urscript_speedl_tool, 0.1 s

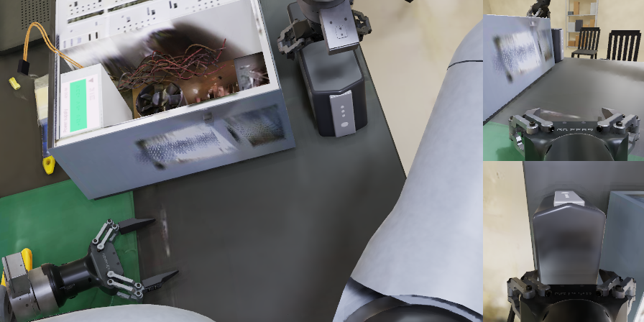R -31 773 669, -10 94 33, -99 -4 -16, 98. L -310 852 386, 85 31 42, 44 0 -90, 102. Camera 865, -18 84 52, 98 21 0

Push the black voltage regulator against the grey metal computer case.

speedl(in_tool([0.004, 0.006, -0.073, -0.66, 0.05, 0.23]), a=5) # right
rq_move(0) # right
speedl(in_tool([0.000, 0.000, 0.000, 0.00, 0.00, 0.00]), a=5) # left
rq_move(0) # left
